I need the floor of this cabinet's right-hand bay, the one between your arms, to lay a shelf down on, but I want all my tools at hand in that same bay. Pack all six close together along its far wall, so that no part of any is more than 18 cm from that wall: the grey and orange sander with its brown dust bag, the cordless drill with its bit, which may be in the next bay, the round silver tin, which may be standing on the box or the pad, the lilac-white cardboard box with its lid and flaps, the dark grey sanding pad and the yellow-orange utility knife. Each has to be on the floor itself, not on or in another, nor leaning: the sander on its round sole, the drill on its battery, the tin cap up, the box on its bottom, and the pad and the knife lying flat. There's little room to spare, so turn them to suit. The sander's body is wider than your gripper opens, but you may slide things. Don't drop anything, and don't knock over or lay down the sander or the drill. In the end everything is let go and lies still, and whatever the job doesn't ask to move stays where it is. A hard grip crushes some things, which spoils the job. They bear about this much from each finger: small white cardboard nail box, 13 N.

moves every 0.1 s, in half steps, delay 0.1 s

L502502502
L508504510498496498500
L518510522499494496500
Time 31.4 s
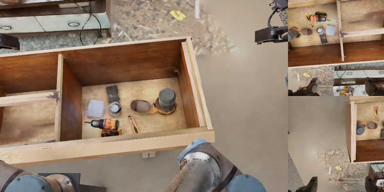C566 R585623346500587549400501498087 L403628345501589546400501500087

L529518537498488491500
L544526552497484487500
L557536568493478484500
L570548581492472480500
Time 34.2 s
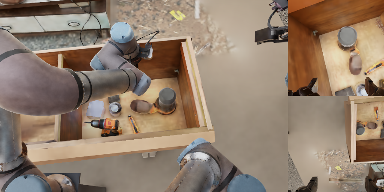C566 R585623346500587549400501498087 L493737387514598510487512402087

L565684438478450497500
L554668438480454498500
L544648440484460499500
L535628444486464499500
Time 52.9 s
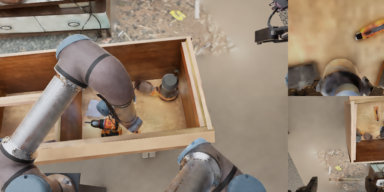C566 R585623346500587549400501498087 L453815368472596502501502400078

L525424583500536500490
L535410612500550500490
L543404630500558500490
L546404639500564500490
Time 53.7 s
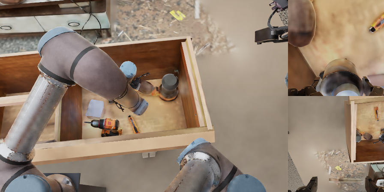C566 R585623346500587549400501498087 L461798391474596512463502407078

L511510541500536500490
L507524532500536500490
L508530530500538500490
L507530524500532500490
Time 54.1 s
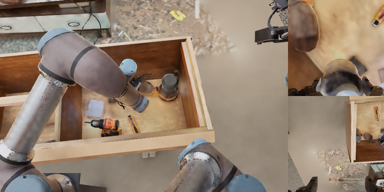C566 R585623346500587549400501498087 L463798396477596516448502414078

L506530522500530500490
L506530520500528500490
L504530519500528500490
L504528519500528500490
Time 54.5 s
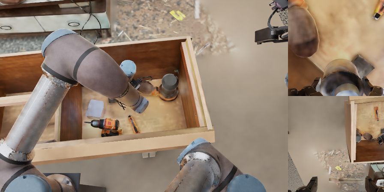C566 R585623346500587549400501498087 L464801399479596519437502422078

L504528517500526500490
L504526517500524500490
L503524515500522500490
L503522515500520500490
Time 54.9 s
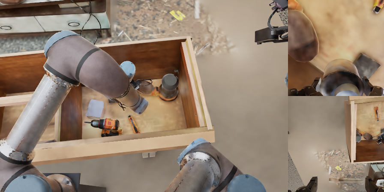C566 R585623346500587549400501498087 L464804401481596521429502429078

L503520513502518500490
L502518511502516500490
L502516511500514500490
L502516511500512500490
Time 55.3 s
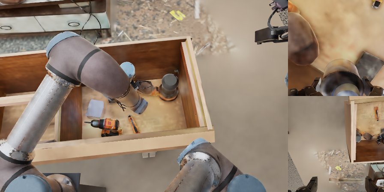C566 R585623346500587549400501498087 L465806403483596523423502436078

L500514508500512500490
L500514508500510500490
L501512506500510500490
L501512506500508500490
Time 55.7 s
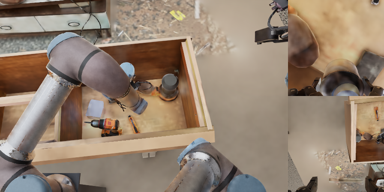C566 R585623346500587549400501498087 L465807403484596524420502439078

L501510506500508500490
L501510506500506500490
L499510506500506500490
L499510506500506500490
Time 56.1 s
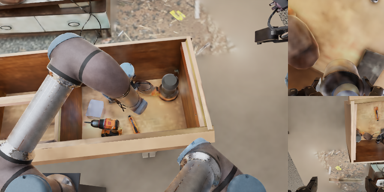C566 R585623346500587549400501498087 L465808404485596524419502442078

L499510506500508500490
L501510506500508500490
L501512506500508500490
L501512506500508500490
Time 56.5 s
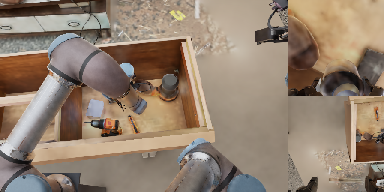C566 R585623346500587549400501498087 L466809405486596524417502444078

L501512506500508500490
L499510504
L499506504
L498506502
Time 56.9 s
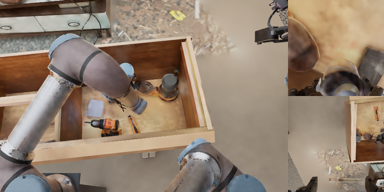C566 R585623346500587549400501498087 L466810405487596525415502447078

L498504502
L498504502
L498504502
hold
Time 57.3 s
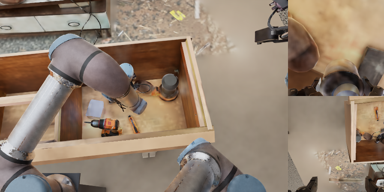C566 R585623346500587549400501498087 L466810405487596525415502448078

hold
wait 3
L501510504
L500520508500498500490
L499532514
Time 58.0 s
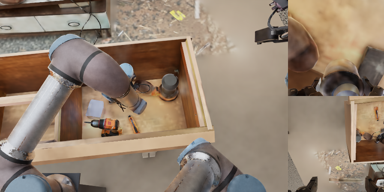C566 R585623346500587549400501498087 L466811406487596525415502448078

L497530512
L498534510
L498536508
L499538504
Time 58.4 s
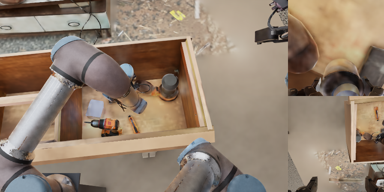C566 R585623346500587549400501498087 L465814407487596525415502447078

L500540502
L500536502
L500530500
L500520500502500500514
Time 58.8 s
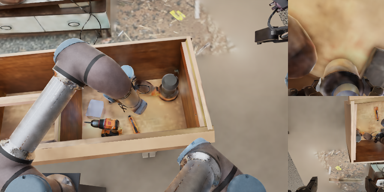C566 R585623346500587549400501498087 L465819407487596525415502447078

L500512500502500500509
L500506500500500500509
L500502500500500500509
L502502500500500500508
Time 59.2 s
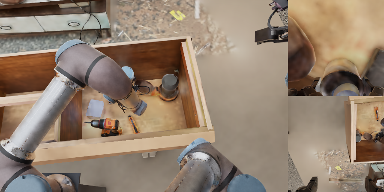C566 R585623346500587549400501498087 L465821408487596525415502447087

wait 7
L501484496
L504468493
L507440485
L512414480
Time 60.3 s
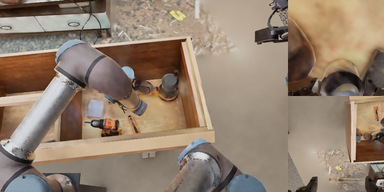C566 R585623346500587549400501498087 L465820407486596525415502447087

L513416468495500497467
L515424458489502496467
L515436450485502493467
L514446446481502492490
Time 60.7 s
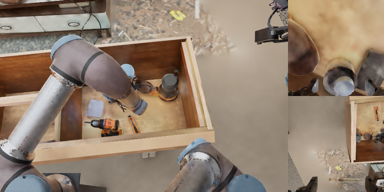C566 R585623346500587549400501498087 L467811404487596523415502447079

L511460457485502493482
L508474471489502494500
L505484485495500497500
L502490492
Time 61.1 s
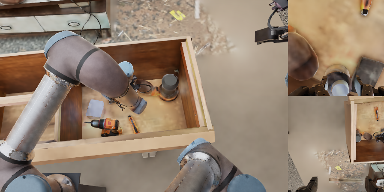C566 R585623346500587549400501498087 L468806398490598517415501447054

L500494498
L500494500
L500496500
hold
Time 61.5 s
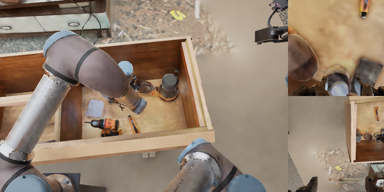C566 R585623346500587549400501498087 L469805398490598516415501447053

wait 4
L503508488494502499500
L510526453481506494500
L521550402462512488500
L533568348441516479500
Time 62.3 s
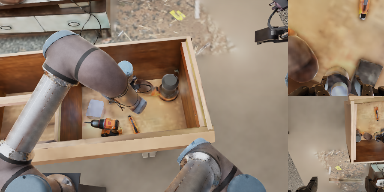C566 R585623346500587549400501498087 L469806396492599514415500448053

L541578300424516471500
L547568273413514465500
L548552269412510462500
L545530291420506464500
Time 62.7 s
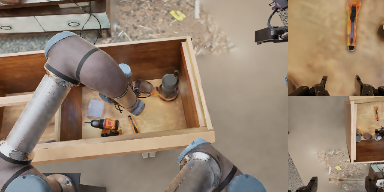C566 R585623346500587549400501498087 L474814375502599486411496454053

L535516338438502472500
L524506391459500481500
L514502435476500489500
L506502464487500495500
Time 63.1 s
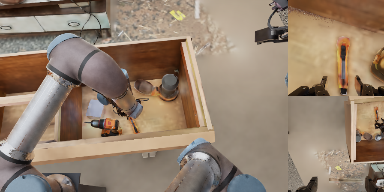C566 R585623346500587549400501498087 L479817354514591460410495457053

L502502482493500496500
L498504489
L499504494
L499504496
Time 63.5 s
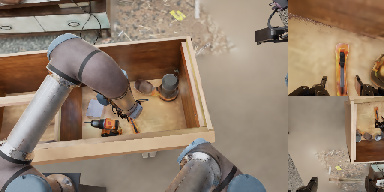C566 R585623346500587549400501498087 L479816351516588456410495457053

hold
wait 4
L500506492
L502512482
L502514480
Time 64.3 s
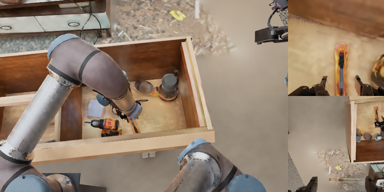C566 R585623346500587549400501498087 L479817351516588456410495457053

L504522474
L504528472
L503528476
L505532477
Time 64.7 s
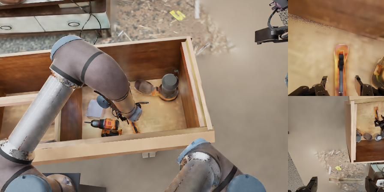C566 R585623346500587549400501498087 L480820348516588456410495457053

L505534477
L506530481
L505522487500500500460
L504514491500500500460
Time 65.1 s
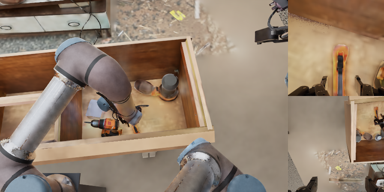C566 R585623346500587549400501498087 L480824345516588456410495457053

L503508495500500500460
L503504497
L502502498500500500461
L502500500500500500470
